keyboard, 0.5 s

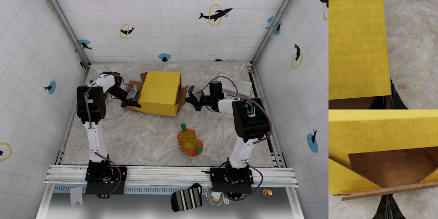R 98 858 556, -83 44 34, 36 -5 93, 0. L -170 872 531, 74 64 -23, -26 -4 -96, 3. Camera 946, -3 87 50, 100 3 0

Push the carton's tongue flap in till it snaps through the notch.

R> d9 f15 s9 j1 L> d6 r3 s3 i1 e1 j3 x3
